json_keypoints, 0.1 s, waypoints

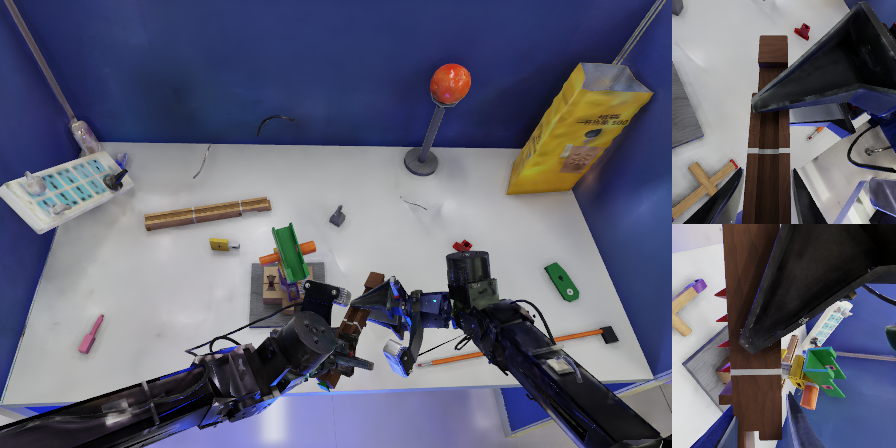R 277 -107 159, 18 89 -41, 19 38 91, 26. L 234 -77 162, 49 -60 -64, -44 -80 41, 29. Camera -2 9 853, 54 -10 -84, -6 -99 8
{"right": {"points": [255.5, -213.9, 208.3, 272.6, -115.3, 138.2, 281.5, -98.0, 179.7]}, "left": {"points": [175.4, -5.0, 238.5, 223.1, -96.5, 172.4, 244.7, -57.1, 152.0]}}

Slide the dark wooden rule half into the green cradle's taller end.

{"right": {"points": [256.1, -214.5, 207.4, 273.6, -113.3, 142.9, 280.0, -100.3, 174.3]}, "left": {"points": [175.4, -6.3, 239.2, 226.1, -93.1, 171.3, 242.0, -65.3, 156.7]}}
